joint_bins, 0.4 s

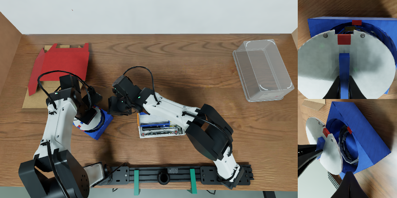R joints 53 126 93 -18 -34 57, 260 239 99, -11 75 -65, 8 -65 -76, 0. L joints 15 84 56 -57 -5 49, 245 336 100, 8 11 -99, -53 -84 -13, 10. Camera 32 53 820, 37 2 -93, 0 -100 -2

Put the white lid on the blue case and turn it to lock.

128 128 128 128 128 128 0 128 128 127 129 128 128 0
